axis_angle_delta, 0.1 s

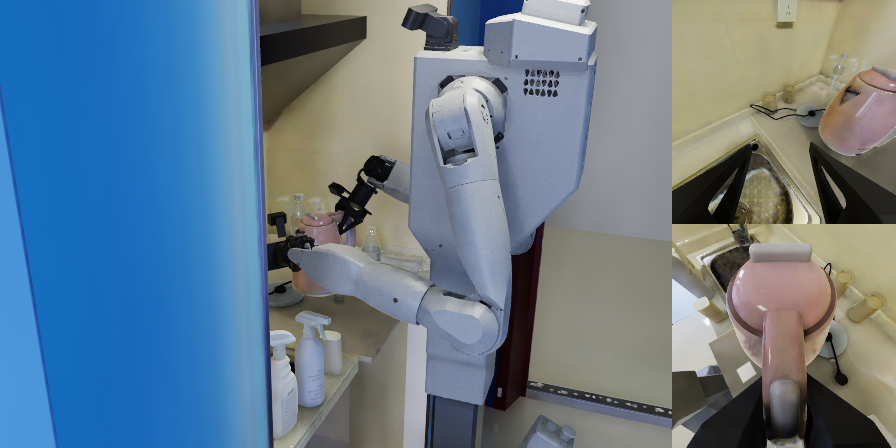R 412 -140 253, 37 54 -75, 83 -56 0, 24. L 475 172 280, 71 -59 -38, -64 -77 0, 69. Camera -316 1677 984, 35 -87 -34, -93 -38 0

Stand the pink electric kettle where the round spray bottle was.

right position: -3.7 1.5 -0.5; rotation: 0.53 -0.05 0.85 1.8; gripper: 0.0
left position: 0.0 0.0 0.0; rotation: 0.62 -0.68 -0.39 0.1; gripper: 7.0
